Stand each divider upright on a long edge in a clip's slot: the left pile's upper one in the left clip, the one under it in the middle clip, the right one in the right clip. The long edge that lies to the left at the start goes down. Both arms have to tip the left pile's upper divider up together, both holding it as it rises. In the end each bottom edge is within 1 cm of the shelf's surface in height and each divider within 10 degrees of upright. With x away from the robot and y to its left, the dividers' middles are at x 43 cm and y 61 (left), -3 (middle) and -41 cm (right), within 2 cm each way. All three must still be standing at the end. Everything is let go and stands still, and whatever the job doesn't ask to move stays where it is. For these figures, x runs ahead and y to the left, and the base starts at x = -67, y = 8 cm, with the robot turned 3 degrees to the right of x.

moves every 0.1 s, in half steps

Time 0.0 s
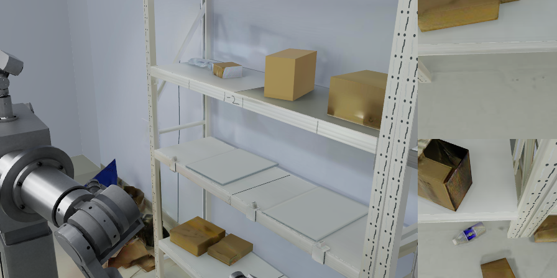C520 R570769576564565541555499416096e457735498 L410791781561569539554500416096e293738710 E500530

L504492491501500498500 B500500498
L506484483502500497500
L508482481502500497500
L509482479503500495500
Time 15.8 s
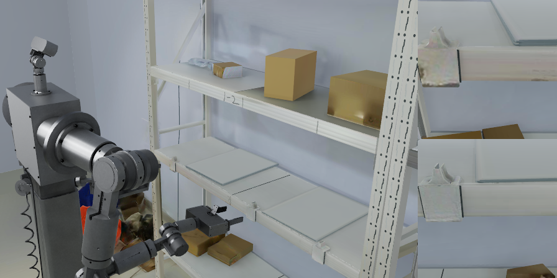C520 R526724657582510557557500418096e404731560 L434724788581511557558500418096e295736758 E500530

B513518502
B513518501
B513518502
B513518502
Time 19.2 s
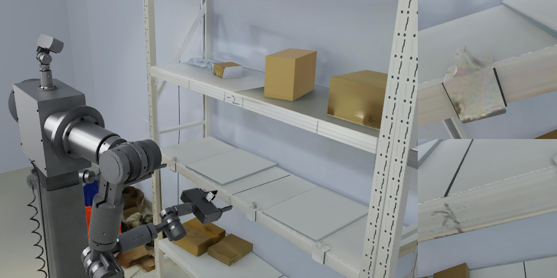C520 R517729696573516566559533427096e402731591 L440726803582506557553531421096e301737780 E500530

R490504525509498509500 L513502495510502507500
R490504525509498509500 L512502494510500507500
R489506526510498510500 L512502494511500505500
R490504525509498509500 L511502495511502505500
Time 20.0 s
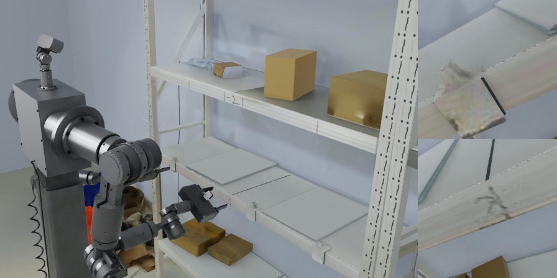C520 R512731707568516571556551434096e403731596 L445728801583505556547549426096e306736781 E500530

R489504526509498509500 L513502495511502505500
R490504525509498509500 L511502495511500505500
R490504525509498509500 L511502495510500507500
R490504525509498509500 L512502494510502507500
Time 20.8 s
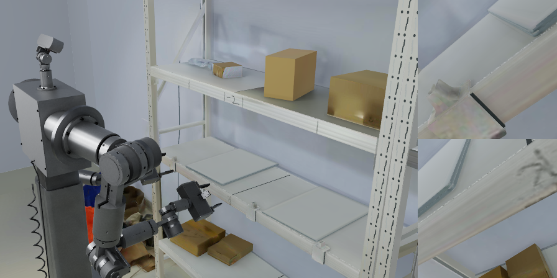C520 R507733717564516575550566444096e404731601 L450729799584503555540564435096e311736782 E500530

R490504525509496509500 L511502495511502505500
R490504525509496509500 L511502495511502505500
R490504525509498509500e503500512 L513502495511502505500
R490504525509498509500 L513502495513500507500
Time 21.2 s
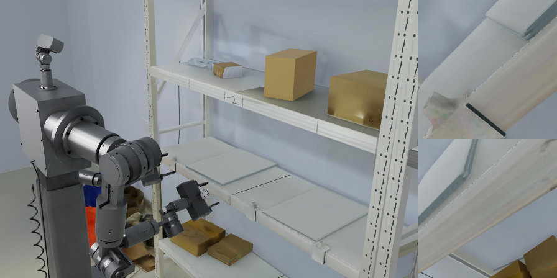C520 R505735723561515578546573449096e406732601 L453730798584502554537571440096e313735783 E500530

R490506525509498509500 L511502495510500507500
R491504523507498507500 L511502495510502507500
R491504523507498507500 L511502495511502505500
R490504525509498509500 L512502494511502505500
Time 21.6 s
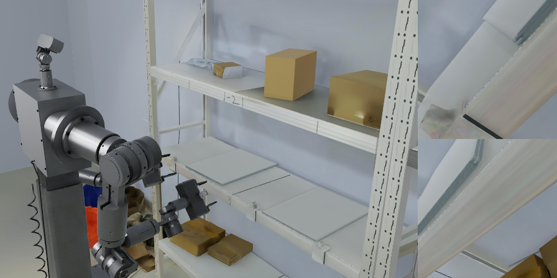C520 R503736728559514579542578455096e408733603 L455730797585502553533577446096e315735783 E500530

R489504526509496509500 L513502495511502505500
R490504525509496509500 L512502497511502505500
R490504525509498509500 L511502495513502507500
R490504525509498509500 L511502495511500505500
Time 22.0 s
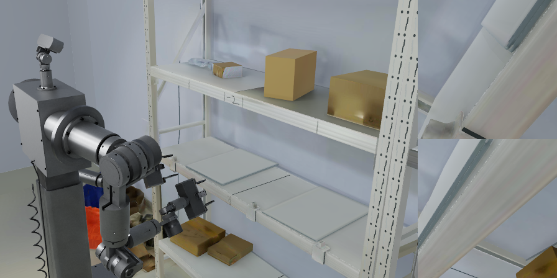C520 R500737733556513582537584461096e412734604 L458731796585501552528583452096e317734784 E500530

R490504525509498509500 L512502494511500505500
R490504525509498509500 L512502494511502505500
R490504525507498510500 L511502495510502507500
R490504525509498509500 L512502497511502508500
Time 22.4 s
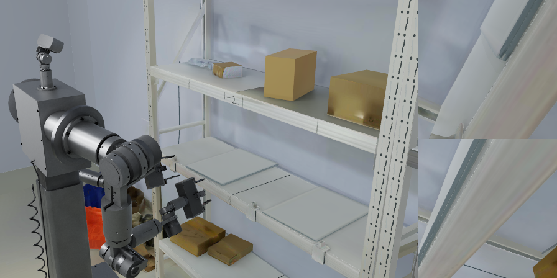C520 R498738739554512583532589467096e415735606 L461732794586501552524588459096e320734784 E500530

R490504525509496509500 L513502495511502505500e516496512
R491506523507496507500 L511502495511502505500e516496512
R491504523509498509500 L511500495511502505500
R490504525509498509500 L511502495511500505500
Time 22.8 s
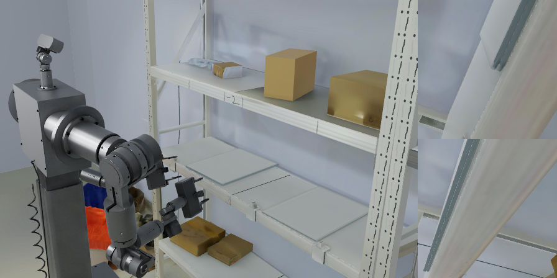C520 R496739743552510585527592473096e420736606 L463732794586500551520592465096e322733785 E500530

R490504525507498507500 L512502494511500505500
R488504523509498509500 L512502494511502505500
R490502525509498509500 L513502495513502507500
R490504525507496507500 L512502497511502505500
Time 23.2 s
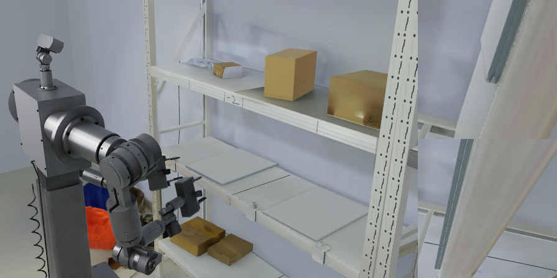C520 R493740749550508586520596480096e426737608 L466733792587500550515596475096e325732785 E500530

R490504525509496509500 L511500495511502505500
R490504525509498509500 L511502495510502507500
R490504525507498507500 L512502494510502507500
R490504525509496509500 L511502495511500505500
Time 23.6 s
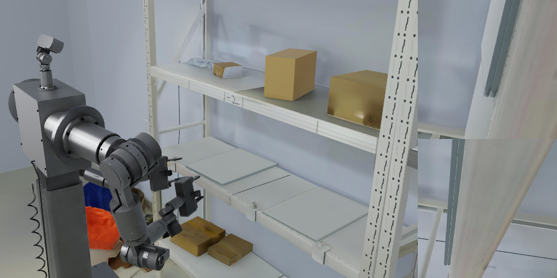C520 R491742755547505588514598487096e432737610 L468734791587500549510598482096e327732785 E500530

R490504525509498509500 L511502495511500505500
R491504523507498507500 L512502494511502505500
R494502525507498507500 L511502495511502505500e513494509
R499502526507498507500 L510500497509502504500
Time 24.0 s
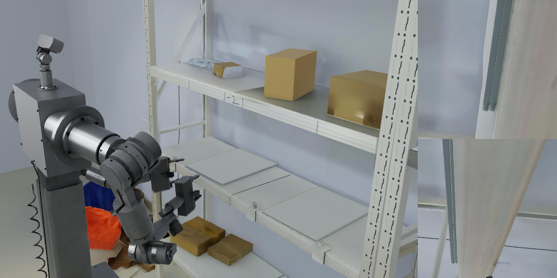C520 R489743760546503589507599493096e438737613 L470734790588500548506599490096e330731786 E500530

R499502529507498507500 L511500495509502504500
R500504527507498507500 L511502495510500507500
R500502527507496507500 L511502495508500506500
R502500518505498503500 L507500497506502502500
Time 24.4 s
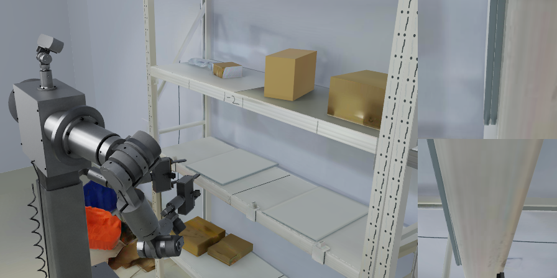C520 R489744766544501590502600498096e445736617 L473735789588500547502600496096e331730786 E500530

R510500514
R514502515 L503500500503500502500
R514502515502500501500
R515502513 L503500500
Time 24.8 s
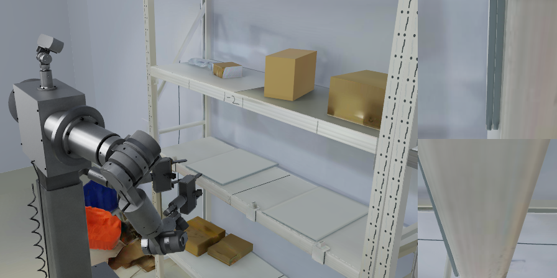C520 R491744768544500590501600499096e448735620 L473735789588500547501600498096e332730786 E500530

R513500512 L503500500502500501500
R512500511
R510500510502498501500
R509500509 L500502500502500501500e505498511
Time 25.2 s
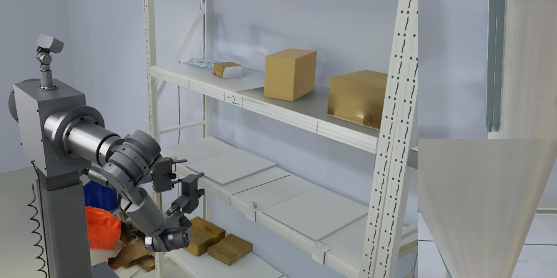C520 R494745771543500590501600500096e452734622 L473735789588500547501600499096e332730786 E500530

R510500507 L503502500e506498512
R508500506
R508500506 L500500500502500501500
R507500505
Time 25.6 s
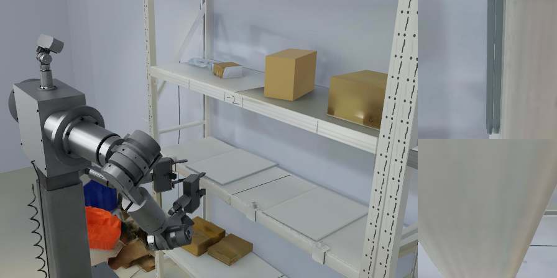C520 R495745772543500590501600500096e454733624 L474735789589500547500600500096e333729787 E500530

R505500503
R505500503
R507500505
R505500503
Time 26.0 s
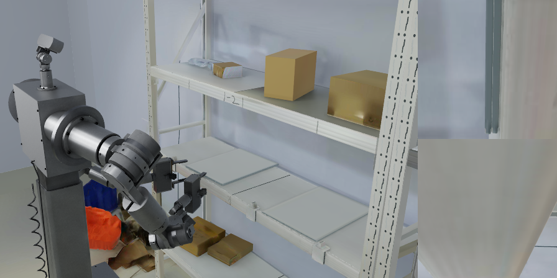C520 R496745773543500590501600500096e455732625 L474735789589500547500600500096e333729787 E500530

R505500503
R505500503
R503500502
R503500502
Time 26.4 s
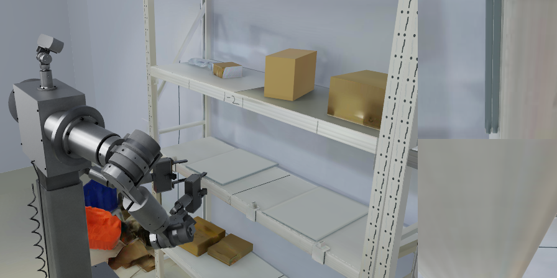C520 R497745774543500590501600500096e456732625 L474735789589500547500600500096e333729787 E500530

R505500503
R506500502
R504500501
R503500502
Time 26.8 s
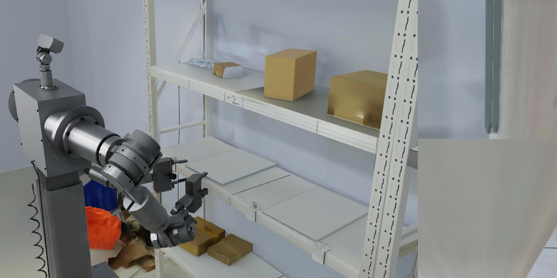C520 R498746774543500590501600500096e457732626 L474735789589500547500600500096e333729787 E500530

R505500503
R505500503
hold
hold
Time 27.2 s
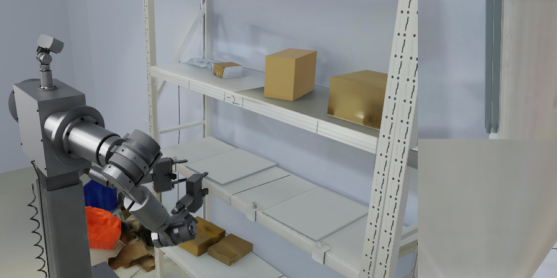C520 R499746775543500590501600500096e457731627 L474735789589500547500600500096e333729787 E500530

Le504498508
Le504498508
hold
hold
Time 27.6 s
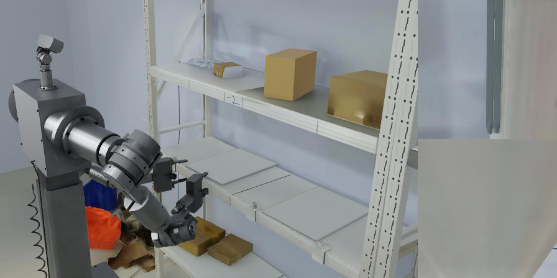C520 R499746775543500590501600500096e457731627 L474735789589500547500600500096e333729788 E500530

hold
hold
hold
hold
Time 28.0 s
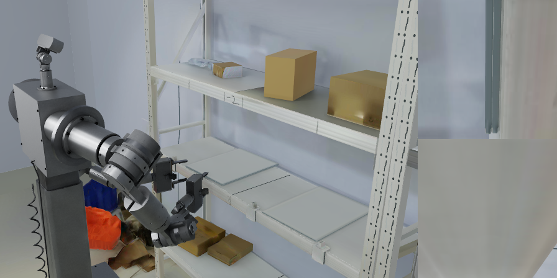C520 R499746775543500590501600500096e457731627 L474735789589500547500600500096e334729788 E500530

R500502500
R500504500
R500504500
R500504500
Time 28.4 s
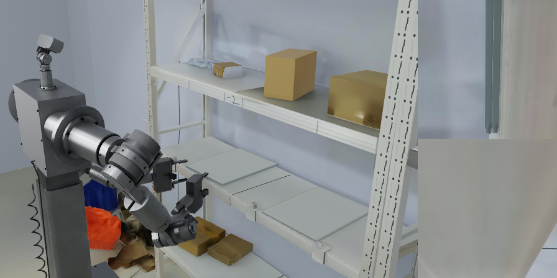C520 R499746775543500590501600500096e457731627 L474735789589500547500600500096e334729788 E500530

R500504500
R500504500
R500504500
R500504500
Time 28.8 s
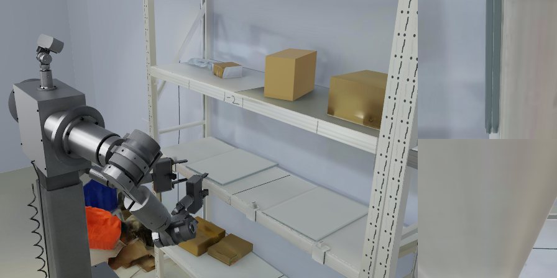C520 R499747775543500590501600500096e458731627 L474735789589500547500600500096e334729788 E500530

R500500500
hold
hold
hold
R500502500
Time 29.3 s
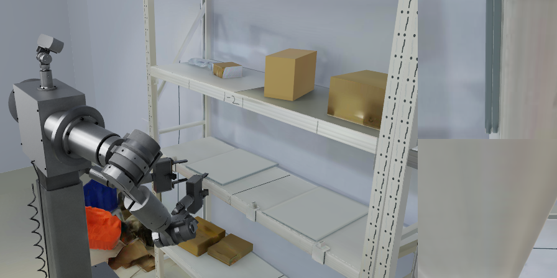C520 R499747775543500590501600500096e458731627 L474735789589500547500600500096e334729788 E500530

R500504500
R490502493
R480502486
R479502485
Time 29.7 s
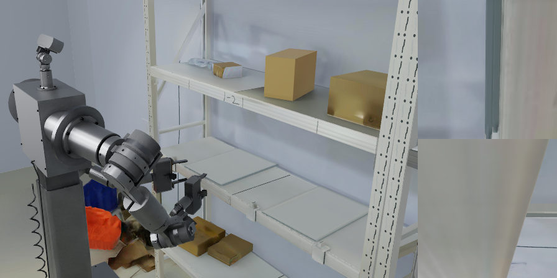C520 R496747773543500590501600500097e456732625 L474735789588500547500600500096e334729788 E500530

R479502485
R485502490
R489502492
R485500490
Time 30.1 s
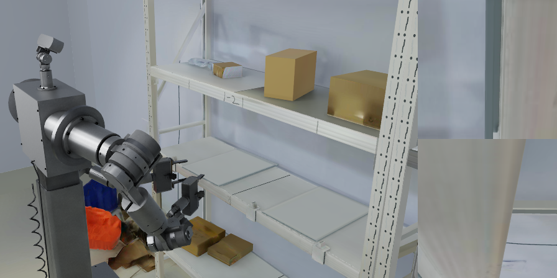C520 R493747771543500590501600500098e453733622 L474735789588500547500600500096e334729788 E500530

R485502490
R492502494
R491500496
R487500493
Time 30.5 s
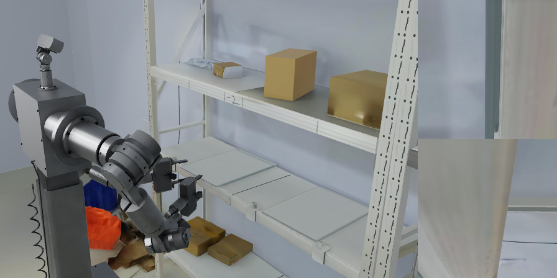C520 R491747769543500590501600500098e451734621 L474735789588500547500600500096e334729788 E500530

R489502492
R490502493
R492500494
R493500495
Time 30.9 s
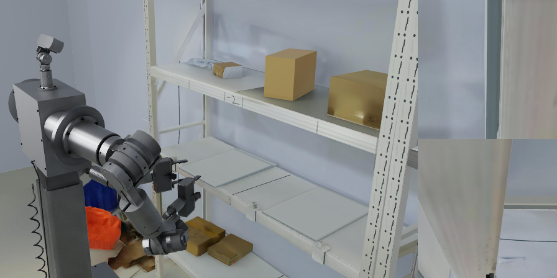C520 R489747768543500590501600500097e449735619 L474735789588500547500600500096e334729788 E500530

R493500495
R492500497
R492500497
R493500495
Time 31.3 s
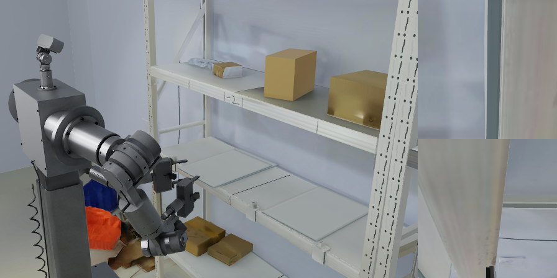C520 R488747767543500590501600500097e448735618 L474735789588500547500600500096e334729788 E500530

R495500497
R497500498
R497500498
R495498497
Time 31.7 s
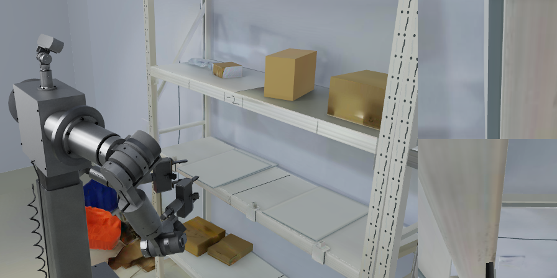C520 R487747766543500590501600500097e447736618 L474735789588500547500600500096e334729788 E500530

R497498498
R496500499
R496500499
hold
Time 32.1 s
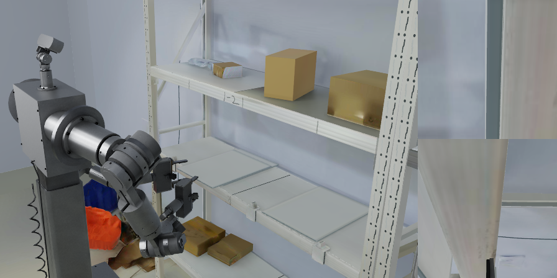C520 R486747766543500590501600500097e447736617 L474735789588500547500600500096e334729788 E500530

R498494499
R498490499
R500494500
hold
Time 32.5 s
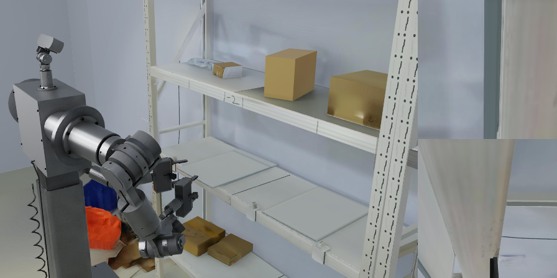C520 R486746766543500590501600500097e446736617 L474735789588500547500600500096e334729788 E500530

hold
hold
R503486502500500500494 L500500500500500500490
R505476503500500500494 L500500500500500500490
R505472503
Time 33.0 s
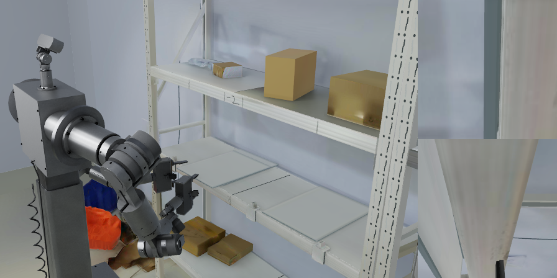C520 R487743766543500590501600499092e445736617 L474735789588500547500600500087e334729788 E500530

R505476503
R505476503502502501494
R505474503502502501494
R505474503
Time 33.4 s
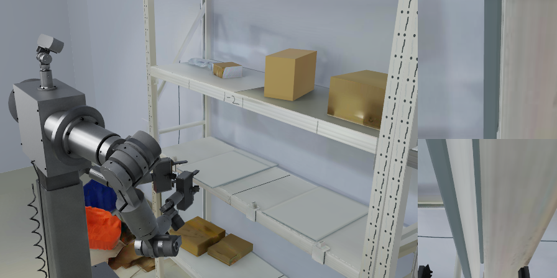C520 R488738767544500590500600500087e442735618 L474735789588500547500600500086e334729788 E500530

R506476502
R502488501500500500460 L500498500500500500460
R500498500500500500460 L500498500500500500460
R500500500500500500460 L500500500502500501460
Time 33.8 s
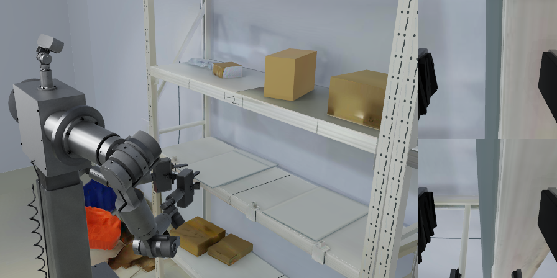C520 R488735768544500590500600500041e441735619 L474735789588500547500600500040e334729788 E500530

R500500500500500500460 L500500500502500501460
R500498500500500500469 L500500500500500500470
R500498500500500500483 L500500500500500500484
hold
